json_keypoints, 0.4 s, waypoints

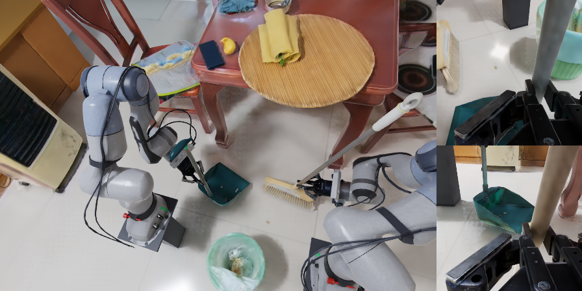R 340 -213 238, 0 98 -18, 100 1 6, 19. L 209 226 309, -32 -79 -51, -92 38 0, 19. Camera -182 -162 1498, 43 27 -86, 30 -94 -15
{"right": {"points": [340.0, -330.9, 259.1, 319.9, -213.1, 236.6, 359.1, -212.6, 238.8]}, "left": {"points": [247.5, 320.7, 370.8, 190.7, 232.9, 309.0, 226.5, 218.2, 309.1]}}

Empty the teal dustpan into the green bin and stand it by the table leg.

{"right": {"points": [307.0, -344.5, 295.0, 339.2, -230.3, 274.3, 358.0, -237.2, 275.3]}, "left": {"points": [247.6, 321.0, 370.6, 199.3, 229.4, 309.0, 217.8, 221.8, 309.0]}}
